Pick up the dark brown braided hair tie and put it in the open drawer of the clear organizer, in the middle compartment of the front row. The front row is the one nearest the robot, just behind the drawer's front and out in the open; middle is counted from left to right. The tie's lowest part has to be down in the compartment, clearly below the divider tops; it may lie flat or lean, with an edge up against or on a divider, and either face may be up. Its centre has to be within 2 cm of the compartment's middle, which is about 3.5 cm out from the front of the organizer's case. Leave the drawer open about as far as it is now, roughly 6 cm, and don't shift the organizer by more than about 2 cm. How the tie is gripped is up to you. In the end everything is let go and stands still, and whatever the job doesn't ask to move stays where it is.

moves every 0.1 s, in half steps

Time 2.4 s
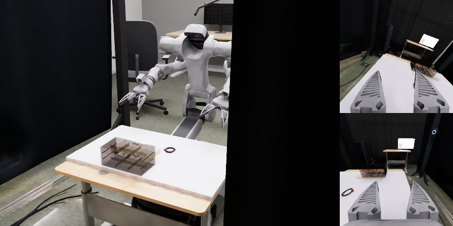C520 R438659725456535417412501547119e534620858 L553660664456536418411468533119e616622813

L487512482507510490460
L473524465514520477460
L456516453514524475460e518664326
L452514449514524475460e504658281
L450516451508526475464e561590278
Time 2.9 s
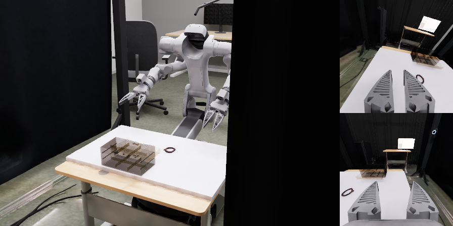C520 R438659725456535417412501547119e534620858 L547667657452554430412479543035e620646785

L467502465506518483488e585526322
L476518465510520476500e604488291
L470532462516524467500e604458245
L466538452520530460500e621394200
L463542449523532455500e623316173
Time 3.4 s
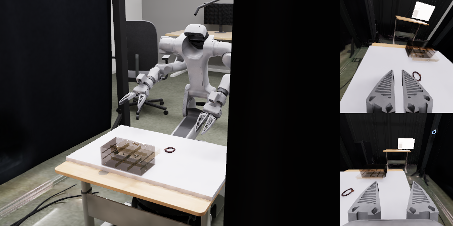C520 R438659725456535417412501547119e534620858 L535671654448563443419484556028e634644748

L473548445523530449500e586266176
L484556445524526445500e531248200
L493558442523524443500e474260234
L504544434516518445500e431290278
L500522426510516450500e404320319
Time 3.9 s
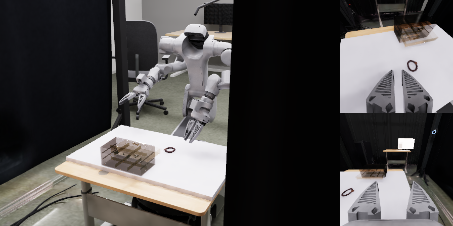C520 R438659725456535417412501547119e534620858 L522685656458585470433493574028e636611698

L483508441510518456500e383342343
L469504452513520459500e358346356
L459500465514524458500e337356369
L450496473513528456500e315366386
L450492484511530458500e309380408
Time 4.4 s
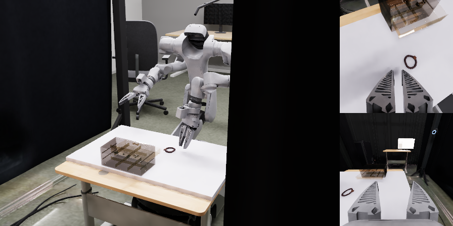C520 R438659725456535417412501547119e534620858 L516694659478597489445497583028e612593676

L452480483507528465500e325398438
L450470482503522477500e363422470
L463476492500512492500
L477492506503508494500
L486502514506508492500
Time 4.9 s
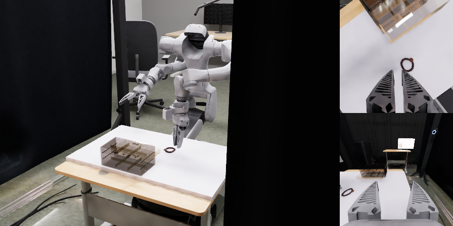C520 R438659725456535417412501547119e534620858 L508692658492600495456501590028e586580669

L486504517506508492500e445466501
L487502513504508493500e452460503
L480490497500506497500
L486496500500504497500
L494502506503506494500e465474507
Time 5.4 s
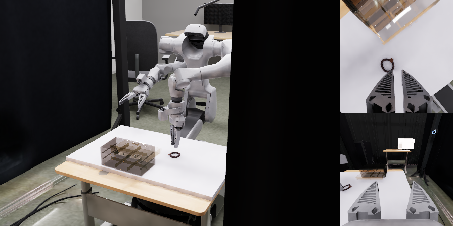C520 R438659725456535417412501547119e534620858 L506694662498600500461499592028e576575669

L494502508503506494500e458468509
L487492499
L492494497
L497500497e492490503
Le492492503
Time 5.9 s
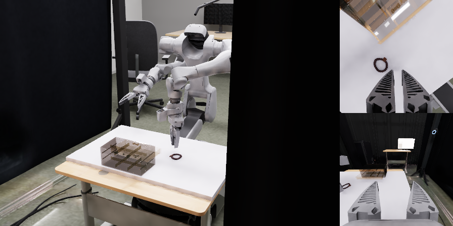C520 R438659725456535417412501547119e534620858 L505694662500600500463500593028e571571670

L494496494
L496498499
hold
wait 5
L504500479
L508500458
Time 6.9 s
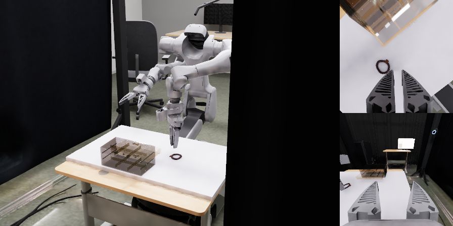C520 R438659725456535417412501547119e534620858 L504693659499600499463500593028e571570671

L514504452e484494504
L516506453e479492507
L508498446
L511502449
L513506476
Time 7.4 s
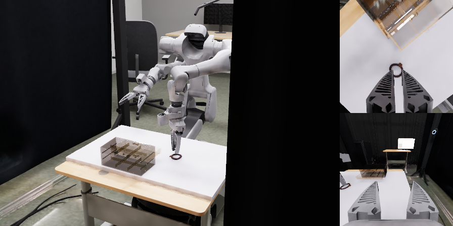C520 R438659725456535417412501547119e534620858 L506694646499600499463500593028e568570671

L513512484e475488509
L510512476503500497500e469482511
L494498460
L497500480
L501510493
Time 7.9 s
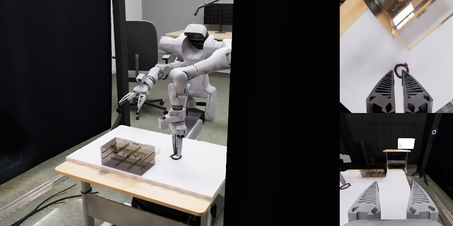C520 R438659725456535417412501547119e534620858 L508696641500600500463500593028e564568673

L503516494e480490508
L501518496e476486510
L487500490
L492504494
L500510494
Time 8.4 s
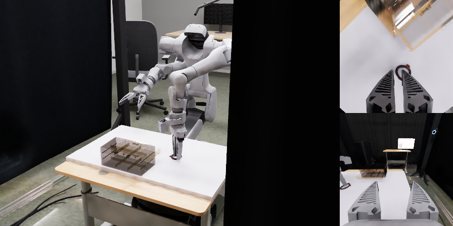C520 R438659725456535417412501547119e534620858 L508700640500600500463500593028e560567674

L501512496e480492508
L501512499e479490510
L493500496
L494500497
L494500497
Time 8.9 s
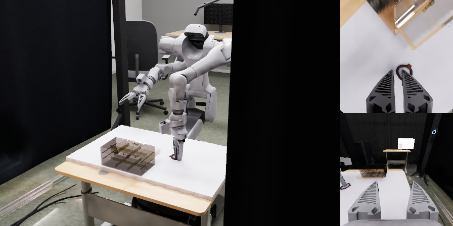C520 R438659725456535417412501547119e534620858 L509701640501600501463500593028e558566675

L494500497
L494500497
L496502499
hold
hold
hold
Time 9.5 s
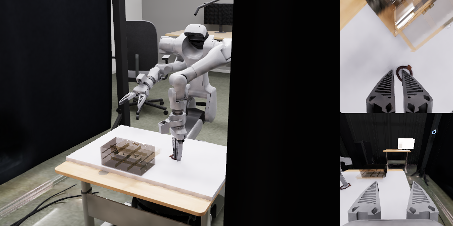C520 R438659725456535417412501547119e534620858 L508701639500600500463500593028e558566675

L501500501500500500472
L501500501500500500472
L500500500500500500492
L499500501500500500493
L499500501500500500493
L500500500500500500494
L492456503497498503494
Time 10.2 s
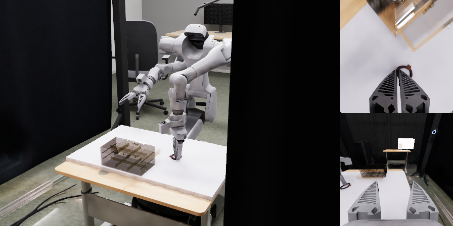C520 R438659725456535417412501547119e534620858 L508700640500600500463500593007e559565675

L484412504494494506494
L463398509487490510494
L446408514484488513494
L434436518486490514494
L432458517487492513494
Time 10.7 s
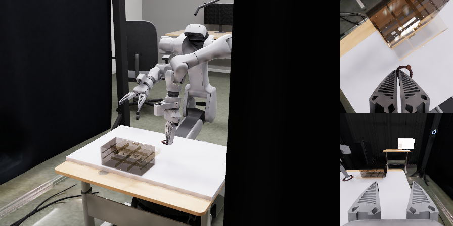C520 R438659725456535417412501547119e534620858 L496682644491599490454505589007e565553676

L435472520487492510494e487478513
L434478521489490508494
L429482523489492508494
L436486521490494510494
L455490517493496507494
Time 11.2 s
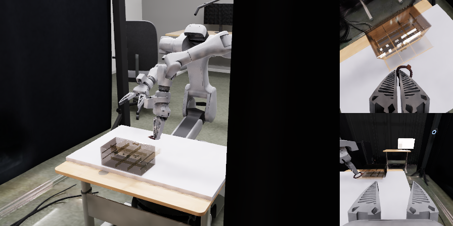C520 R438659725456535417412501547119e534620858 L481678649484597480447509584007e561550679

L465492513494496506494
L463492514494496506494
L466494514496496504494
L473496513496498504494
L477498511
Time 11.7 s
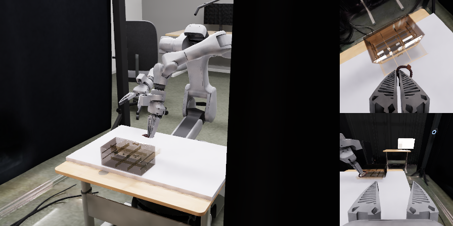C520 R438659725456535417412501547119e534620858 L473676652481595475444510582007e558550680

L482498510497498503494e483488514
L484498507e483486514
L482490504
L484494504499498501494
L486496503
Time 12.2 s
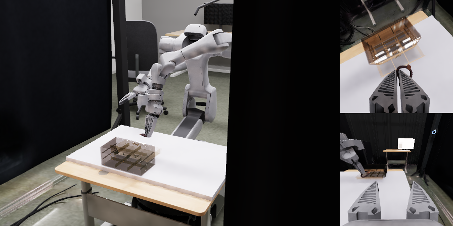C520 R438659725456535417412501547119e534620858 L470676653481595474442511581007e555549682

L486496503497498503494
L492496503
L496498504e496490507
Le496490507
L496496501
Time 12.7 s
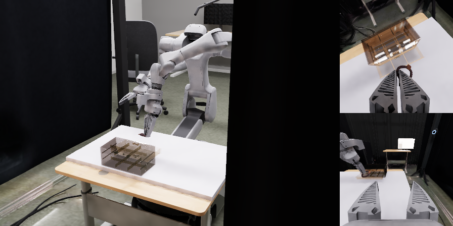C520 R438659725456535417412501547119e534620858 L469676654480594472441511580007e554548683

L497496500
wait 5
L494498489487498507507
L487498479473496516500
L486498472466494520500
L486496475466494520500e486498508
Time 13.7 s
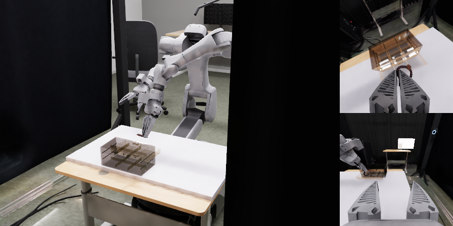C520 R438659725456535417412501547119e534620858 L467675649472585455437519576007e555548682

L486502477467494518500e467504516
L477494477466494520500
L482512484473496516500
L487530493483498511500e449532520
L493524499492498506500e455512528
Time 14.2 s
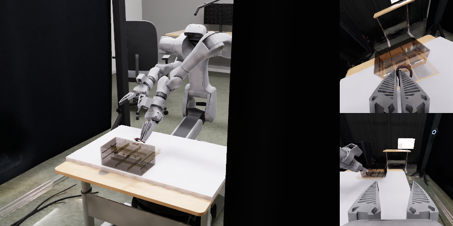C520 R438659725456535417412501547119e534620858 L464678643465568436431527567008e546553686

L490514504
L494514500
L499518499e475502520
L497512500e470492530
L490500499
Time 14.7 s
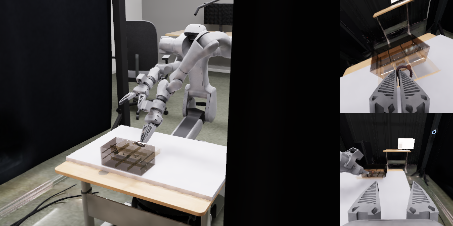C520 R438659725456535417412501547119e534620858 L464682644465568436431527567008e540554690

L493504499
L499510499e477498523
L499512499e473496530
L490502499
L493502499
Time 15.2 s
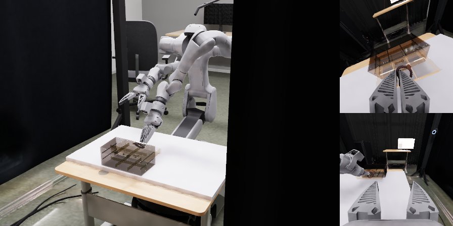C520 R438659725456535417412501547119e534620858 L463684644464568436431527567008e536554694

hold
Le493498510
Le493496510
L497496497
hold
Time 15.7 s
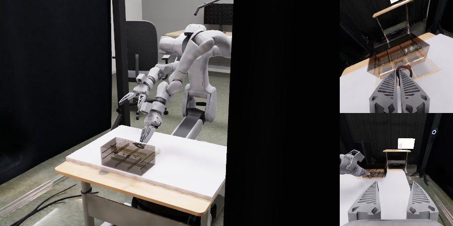C520 R438659725456535417412501547119e534620858 L463685644464568436431527567008e535554695

hold
hold
hold
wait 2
L500500500500500500514
L500500500500500500514
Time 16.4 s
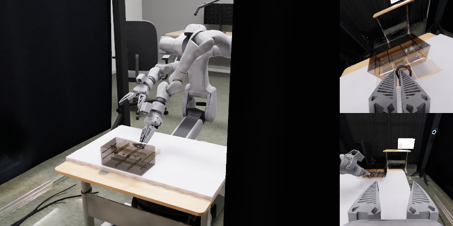C520 R438659725456535417412501547119e534620858 L463685644464567435431527567015e535553696

L500500500500500500508
hold
hold
hold
L508474517
L517450531
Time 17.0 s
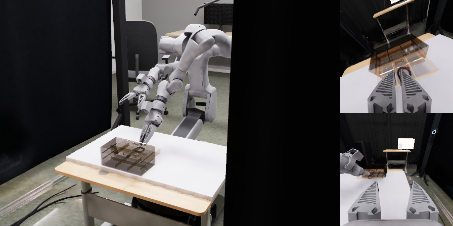C520 R438659725456535417412501547119e534620858 L464682646464568436431527567019e536551696

L524446544507502496500
L528452548513504493500e533422521
L524466538511504492500e524438521
L514476525506504494500
L513488521504502496500
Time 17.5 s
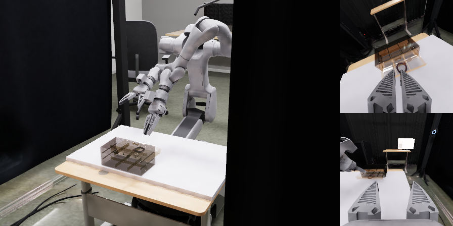C520 R438659725456535417412501547119e534620858 L469673655466574441433525570019e541537699

L511494520506502497500
L508496517506502497500
L508496514504502496500
L506496514
L507498516503502497500
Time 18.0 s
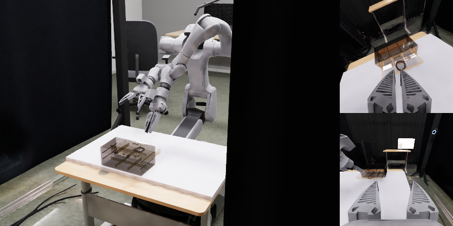C520 R438659725456535417412501547119e534620858 L471671657467576444434524571019e544534700

L508498514504502496500
L506498511
L501500507
L503502506
L503502506
L503502506
L501502504
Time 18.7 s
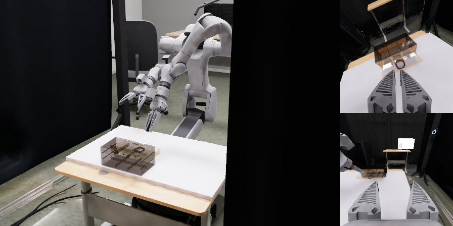C520 R438659725456535417412501547119e534620858 L471671659468577445435524572019e545533700

L501502504
hold
hold
hold
hold
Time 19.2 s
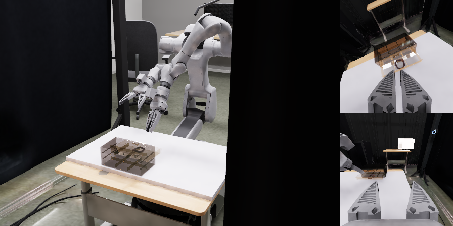C520 R438659725456535417412501547119e534620858 L471671659468577445435524572019e545533700

hold
hold
hold
hold
hold
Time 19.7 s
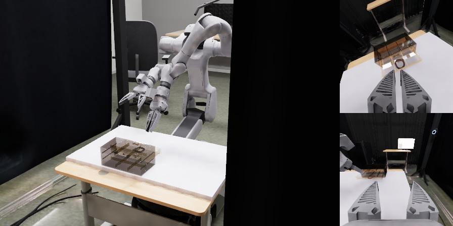C520 R438659725456535417412501547119e534620858 L471671659468577445435524572019e545533700

hold
hold
hold
hold
hold
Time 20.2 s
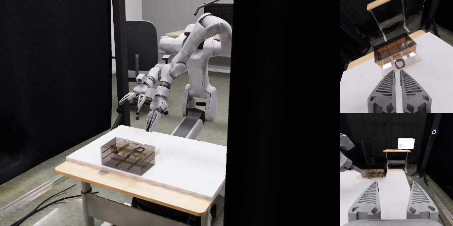C520 R438659725456535417412501547119e534620858 L471671659468577445435524572019e545533700

done
